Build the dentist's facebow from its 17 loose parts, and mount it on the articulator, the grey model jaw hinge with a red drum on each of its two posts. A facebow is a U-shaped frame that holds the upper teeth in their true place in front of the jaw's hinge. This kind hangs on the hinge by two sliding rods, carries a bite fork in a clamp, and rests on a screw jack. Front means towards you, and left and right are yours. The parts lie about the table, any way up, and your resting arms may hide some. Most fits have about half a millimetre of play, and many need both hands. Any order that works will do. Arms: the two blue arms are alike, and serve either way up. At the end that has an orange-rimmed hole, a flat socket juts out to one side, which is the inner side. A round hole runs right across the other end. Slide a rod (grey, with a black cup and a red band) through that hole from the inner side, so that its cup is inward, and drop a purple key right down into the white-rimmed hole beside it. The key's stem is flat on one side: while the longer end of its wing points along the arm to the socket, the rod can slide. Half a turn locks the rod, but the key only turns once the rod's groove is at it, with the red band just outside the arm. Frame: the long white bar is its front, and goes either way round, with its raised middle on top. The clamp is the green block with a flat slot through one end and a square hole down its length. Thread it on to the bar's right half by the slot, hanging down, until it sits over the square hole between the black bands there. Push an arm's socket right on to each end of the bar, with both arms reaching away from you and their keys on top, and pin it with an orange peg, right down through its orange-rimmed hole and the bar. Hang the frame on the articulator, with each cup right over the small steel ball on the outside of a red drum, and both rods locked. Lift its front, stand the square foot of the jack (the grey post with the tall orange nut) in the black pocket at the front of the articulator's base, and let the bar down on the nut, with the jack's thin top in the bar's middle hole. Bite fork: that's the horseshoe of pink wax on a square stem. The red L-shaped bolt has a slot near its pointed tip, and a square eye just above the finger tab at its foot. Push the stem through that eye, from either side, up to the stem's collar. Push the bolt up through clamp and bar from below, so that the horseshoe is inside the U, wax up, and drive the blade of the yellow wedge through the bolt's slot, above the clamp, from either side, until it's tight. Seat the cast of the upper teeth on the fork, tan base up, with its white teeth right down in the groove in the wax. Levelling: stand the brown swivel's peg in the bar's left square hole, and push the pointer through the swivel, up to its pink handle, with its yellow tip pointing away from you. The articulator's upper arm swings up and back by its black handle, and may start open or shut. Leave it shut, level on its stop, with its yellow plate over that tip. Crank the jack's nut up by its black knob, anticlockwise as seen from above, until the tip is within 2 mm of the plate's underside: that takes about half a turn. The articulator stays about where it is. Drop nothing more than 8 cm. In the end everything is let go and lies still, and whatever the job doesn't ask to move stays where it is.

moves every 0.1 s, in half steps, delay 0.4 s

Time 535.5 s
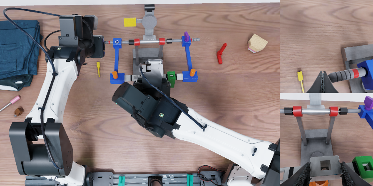C571 R510669321511547588599491493035 L466678358529573561596475485000

L509502497
L509502497
L509502497
L509502497
L509502497
L509502497
L509502497
L506502499
L504502499
L504502499
hold
L504502499
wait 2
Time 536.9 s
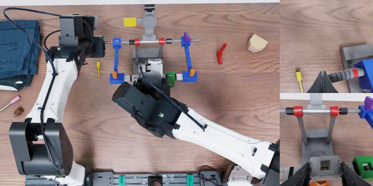C571 R509669321510547588599491493035 L467678358530573561595474485000

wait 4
R500498502506500501490
R498496502510500502490
R498498500510500500490
R500498500510500500490
R500498500512500500490
R500500498512500500490
R500500498512500500490
R500500498512502500490
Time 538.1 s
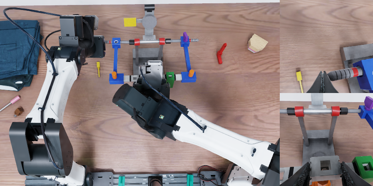C571 R509671321510545589599492493035 L467678358529574561596474485000

R500500498513502498490
R502502498513502498490
R502502498514500501490
R502500498514500501490
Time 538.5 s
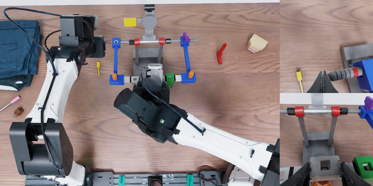C571 R509672320509540591600493493035 L467678358529574561596474485000

R502500498513502498490
R502500498511502498490
R500500498511502498490
R502500500510502500490
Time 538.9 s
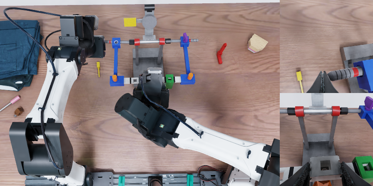C571 R509675320509535593600494493035 L467678358529574561596475485000

R500514502507502495490
R500526502503502492490
R502526502501502492490
R502524502501502494490
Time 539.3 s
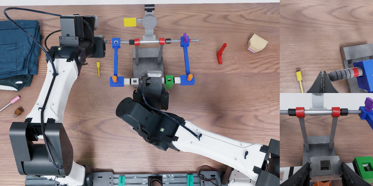C571 R509675320509530595600494493035 L467678358529574561596475485000

R502516500498502498490
R502508498498500500490
R502508500
R502508500
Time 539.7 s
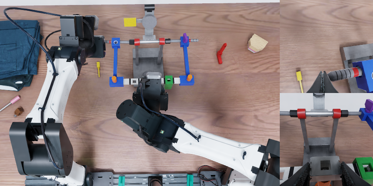C571 R508676320508528596600494493035 L467678358529574561596475485000

R502508498
R502508500
R502508500
R502508500
R502508500
R502508500
R502508500
R502508500
R500508500
R500508500
R500506498
R502506500
R502506500
R500506500
R505506505
R510506510500500502490
R508506510
R507506507498496500490
R505506507
R505506507
R505506505
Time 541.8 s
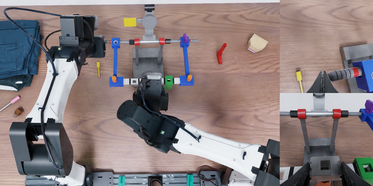C571 R508676320508528596600495494035 L467678358529574561596474485000

R505506505
R498508500
R495510495497494495490
R495510495497496495490
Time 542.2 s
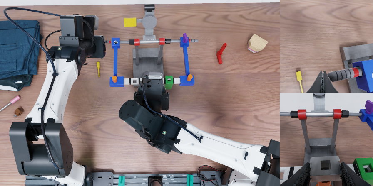C571 R509676320506528596600496495034 L467679358529574561596474485000

R497510495497496495490
R498510498
R498510498
R498510498
R498510498
R498510498
R498510498
R498510498
R498508498
R498508498
R498508498
R498508498
R500504500498498498490 L488500500
R500498500500500500490 L476500500502502502500
R500500500500500500526 L468502498
R500498500500500500526 L462504495499500504500
R500498500500502500521 L462506497
R500494502 L462506497499494506500
R500492502 L463504503499490506500
R499492504 L462502505499488504500
R499492504 L462502505499486504500
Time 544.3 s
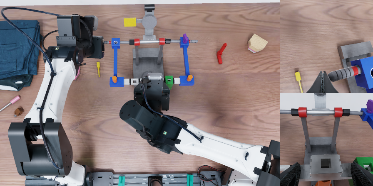C571 R509676320506529596600495496059 L467678357534573559594472480000

R500492502 L462504505499486504500
R499492504 L462504505499486506500
R499492504 L462504505499486506500
R500492502 L462504505499486506500
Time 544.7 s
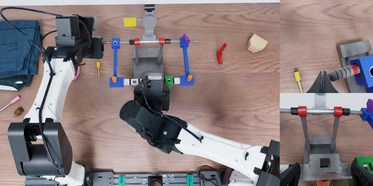C571 R509677320506529596600494496059 L467678357535573559594472479000

R500492502 L462504505499486506500
R499492504 L462504505499486506500
R499492504 L465504504499488506500
R500492502 L471504505499488506500
R500492502 L473504503499490506500
R499492504 L473504503499490506500
R499492504 L473504503499490506500
R499492504 L473502503499490506500
